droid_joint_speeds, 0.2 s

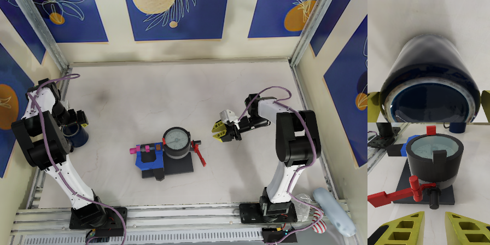R joints 4 105 62 -56 -69 -99, 275 -128 124, -13 93 -35, 99 13 -1, 17. L joints 23 112 87 -64 1 1, 338 448 76, 0 0 -100, 38 -92 0, 92. Camera -175 -7 977, 51 0 -86, -3 -100 -1

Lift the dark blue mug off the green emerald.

[0.00, 0.00, 0.00, 0.00, 0.00, 0.00, 0.82, 0.01, 0.01, 0.01, 0.01, 0.00, 0.00, 0.04]
